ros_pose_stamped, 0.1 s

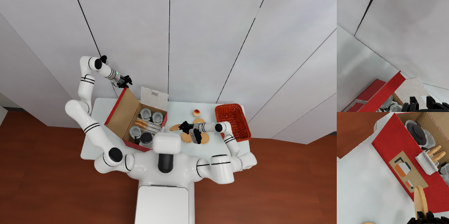R 330 -77 137, 23 68 -70, 68 41 62, 7. L 483 258 391, 31 -30 -90, 52 -75 42, 22. Camera -180 -20 1355, 46 3 -89, 7 -100 1
right_pose: {position: {x: 0.3298, y: -0.0766, z: 0.1365}, orientation: {x: -0.385, y: -0.837, z: -0.385, w: 0.039}}
right_gripper: {position: 0.0070}
left_pose: {position: {x: 0.4833, y: 0.2585, z: 0.3911}, orientation: {x: 0.929, y: 0.299, z: 0.103, w: 0.192}}
left_gripper: {position: 0.0222}

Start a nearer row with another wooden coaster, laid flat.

right_pose: {position: {x: 0.2748, y: -0.1004, z: 0.1007}, orientation: {x: -0.311, y: -0.845, z: -0.435, w: -0.012}}
right_gripper: {position: 0.0000}
left_pose: {position: {x: 0.4832, y: 0.2584, z: 0.3910}, orientation: {x: 0.929, y: 0.300, z: 0.103, w: 0.192}}
